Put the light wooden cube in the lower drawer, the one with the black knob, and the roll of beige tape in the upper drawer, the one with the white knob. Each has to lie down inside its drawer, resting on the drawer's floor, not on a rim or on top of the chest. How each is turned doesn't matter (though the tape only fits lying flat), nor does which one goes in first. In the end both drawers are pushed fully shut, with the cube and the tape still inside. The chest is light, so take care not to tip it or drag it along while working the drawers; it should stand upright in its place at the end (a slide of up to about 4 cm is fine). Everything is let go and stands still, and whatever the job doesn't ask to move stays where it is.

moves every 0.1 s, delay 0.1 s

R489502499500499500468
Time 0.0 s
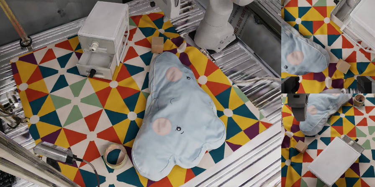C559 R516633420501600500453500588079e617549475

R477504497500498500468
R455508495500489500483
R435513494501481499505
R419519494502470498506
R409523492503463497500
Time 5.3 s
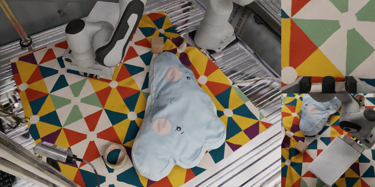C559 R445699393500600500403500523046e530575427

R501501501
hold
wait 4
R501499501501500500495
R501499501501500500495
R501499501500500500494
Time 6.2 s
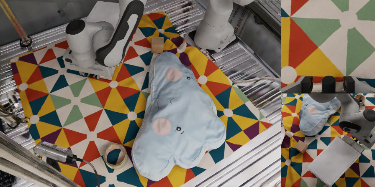C559 R445700393500600500403500523039e530576427

R501499501500500500494
R500498500500500500494
R500498500500500500494
R500498500500500500494
R500498500500500500494
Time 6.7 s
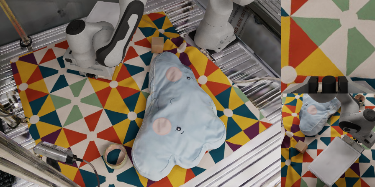C559 R445700394500600500403500523022e530576427

R500498500500500500494
R500498500500500500494
R500498500500500500494
R500498500500500500495
R500498500500500500495
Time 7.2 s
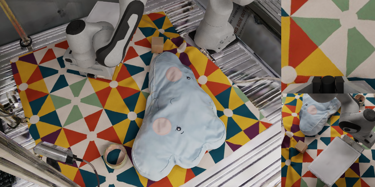C559 R445700394500600500403500523018e530576427

R498500493500500500507
R495502485
R493502474
R490501464
R488502463
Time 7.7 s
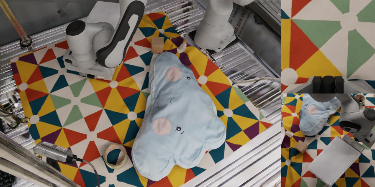C559 R445700391500600500403500523018e530576426

R487503466
R488504476
R490504484
R491503490
R492502492
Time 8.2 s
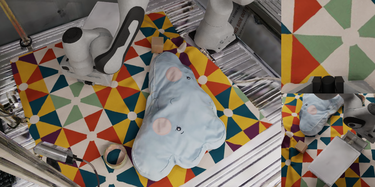C559 R443700384500600500403500522018e530579423

R493502493
R493502493
R494502494
R495502495
R497502497
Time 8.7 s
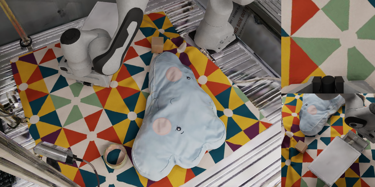C559 R442700382500600500403500523018e529580423

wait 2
R500501503
R501501503
R501501503
R501501503
R501501503
R501501503
R501501503
R501501503
R501501502
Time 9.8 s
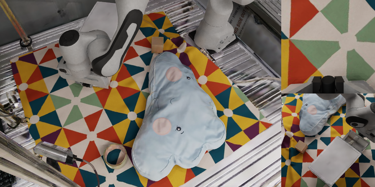C559 R441700381500600500403500523018e529581422

R501501502
R501501502
R501501501
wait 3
R501500500500500500540
R501500500500501500540
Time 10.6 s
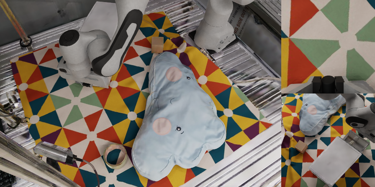C559 R441700382500600500402500522023e529581422

R501500499500502500540
R501499497499502500528
R501499496499502500514
R501499496499502500506
R501499496
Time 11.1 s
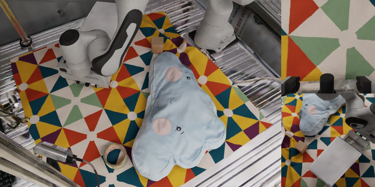C559 R441700383500600501402500521078e529581422

R501499496
R501499497
R501487498
R501475499
R509454502500500499500
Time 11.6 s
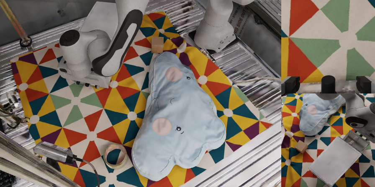C559 R441700382500600500403500523078e530580422

R519437505502499499500
R540431514504498498500
R557431523506497498500
R574443535508495498500
R583455544510494498500
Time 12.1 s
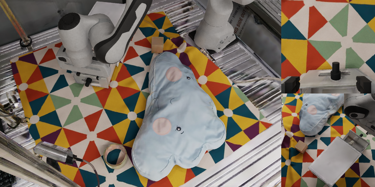C559 R448681382500600501402500521078e539567427

R588470552511494498500
R589480556511493498500
R586488559511493498500
R583493560510493499500
R579499562509493500500
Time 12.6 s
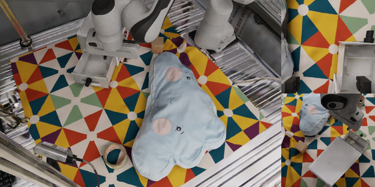C559 R477672398503599514401501514078e558551438

R576503563508493500500
R573508565508493500500
R570511566507493501500
R563514565506494501500
R558516565505495501500
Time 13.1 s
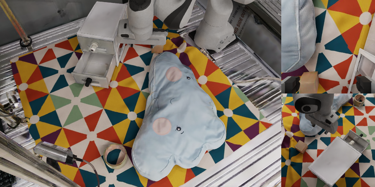C559 R503676420503597526400502505078e572544451

R548516558503496501500
R539516552501497502500
R527514538
R518511529
R509506518
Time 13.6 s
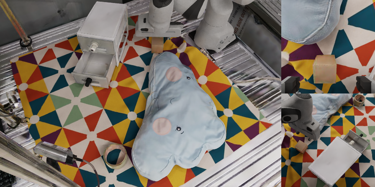C559 R520684438502596529400501501078e579542459

R503501511
R499499507
R498498506
R498498506
R499498506
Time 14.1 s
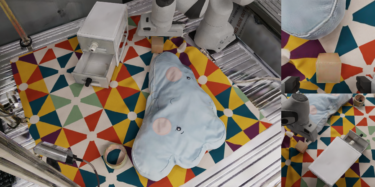C559 R521685440501596529400501501078e580542460

R499498506
R500498504
R500498503
R501498501
hold
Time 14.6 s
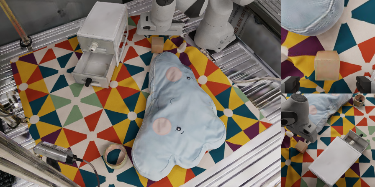C559 R521685441500596529400500501078e580542460

hold
hold
hold
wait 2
R500510503
R501520507
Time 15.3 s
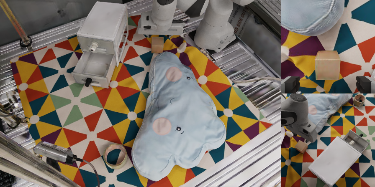C559 R521684441500596529400499501078e580542460

R501531510
R501540511
R500544511501502497500
R499546510501502496500
R495541508502502497500
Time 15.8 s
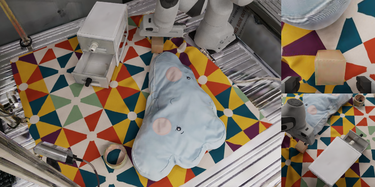C559 R523692445498596528400497500078e572543457

R492536507502501497500
R491531506502501498500
R491528505
R492522503
R493517502
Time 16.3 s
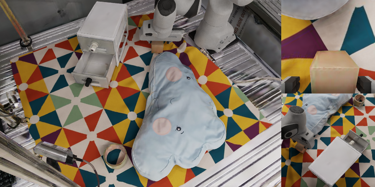C559 R523701447499596529400499501078e558548452

R493512500
R493510500
R493509499
R493509499
R495509499
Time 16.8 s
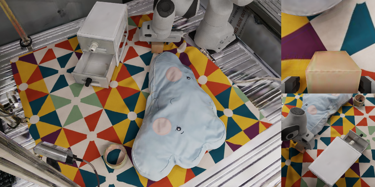C559 R523702448500596529400499501078e555549450

R497508499
R499505499
R500502499
hold
R500498499
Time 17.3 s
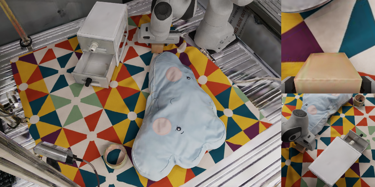C559 R521705448501595530400500501078e552551448

R500497499
R500497500
R500497500
R500497500
R500497500
R500497500
R500497500
R500497500500500500493
R501497500500500500493
R501498501500500500486
R502499501500500500486
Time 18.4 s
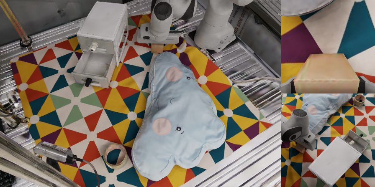C559 R521705447500596530400500501065e552551448

R503499501500500499493
R503500502500500499486
R503500502500500499493
R501500501500500500493
R501488499500500500493
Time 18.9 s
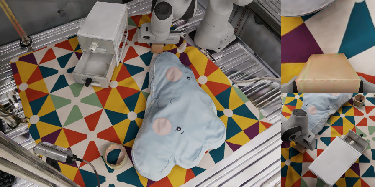C559 R521705447500596529400500501060e553550449

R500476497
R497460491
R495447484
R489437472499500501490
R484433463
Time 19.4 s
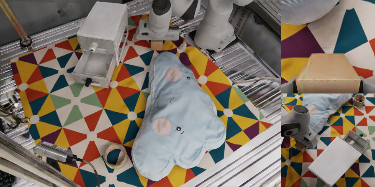C559 R520695446502595530400501503058e564546453

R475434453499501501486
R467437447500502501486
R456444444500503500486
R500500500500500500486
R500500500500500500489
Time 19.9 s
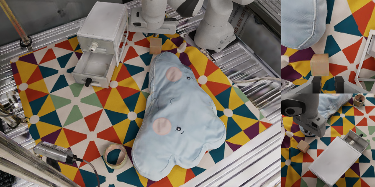C559 R511672431501596529400499506022e584542461

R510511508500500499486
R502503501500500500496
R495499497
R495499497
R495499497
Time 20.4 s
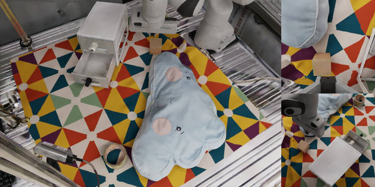C559 R513673433503596529400500507000e585542461

R495499497
R499493498500499501540
R503487500500499501540
R511488506500499501540
R519491511500498500540
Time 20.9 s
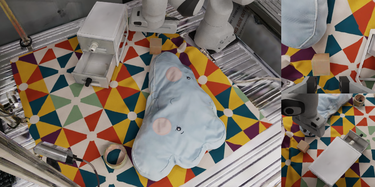C559 R512672432501596529400499507038e586542462

R521507516500497500532
R520521519501497500520
R512532518501497500500
R504539514
R499537509
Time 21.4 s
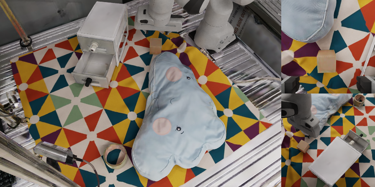C559 R518675437500596528400498504078e590542464

R496535505502500499500
R496526503
R495518502
R494511501
R493507501
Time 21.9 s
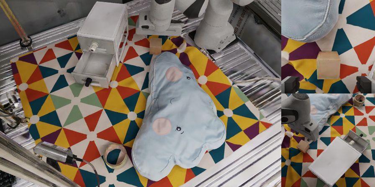C559 R519683438500596527400499503078e582542460

R494507501
R494507501
R495507501
R496506501
R497504501
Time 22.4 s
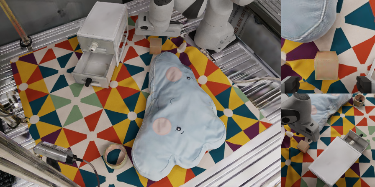C559 R518683438500596529400499504078e580542459

R499502500
hold
hold
R501498500
R501498500
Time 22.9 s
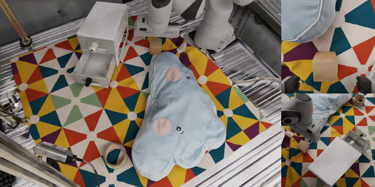C559 R517685439501596529400499504078e577543457

R501498500
R501498500
R501498500
R501498500
R501498500
R503507504
R505516508
R507527512
R509538514499500498500
R507543513500500496500
R505544512500501496500
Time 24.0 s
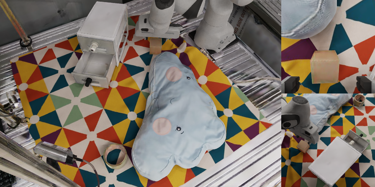C559 R518689441497596529400496503078e572543456

R502539509501501496500
R498534507501501497500
R495528505
R495524505
R495518503
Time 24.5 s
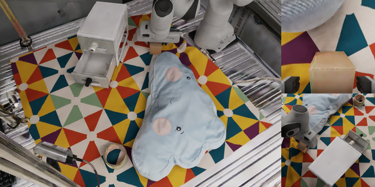C559 R520700445500596528400499503078e559548451

R496513502
R496509501
R496507500
R497506500
R497507500
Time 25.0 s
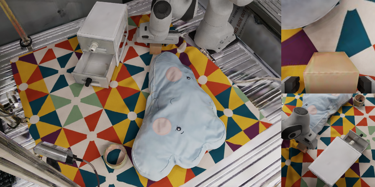C559 R520702445500596529400499504078e554550449

R497506500
R498506500
R499504500
hold
hold
